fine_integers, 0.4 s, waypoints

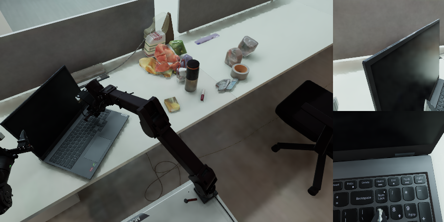R 586 -55 49, 50 35 -79, 55 -83 -2, 0. L 466 241 222, 96 -29 -4, -29 -96 2, 86. Camera -183 -14 852, 56 -34 -76, -52 -86 0
58598,-5514,4898,-26793,-7962,-8961,0,46641,24058,22224,20965,-2909,20135,8648

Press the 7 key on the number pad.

58701,-5507,5343,-26777,-8006,-9099,0,47024,23962,22830,20588,-3243,20213,8734
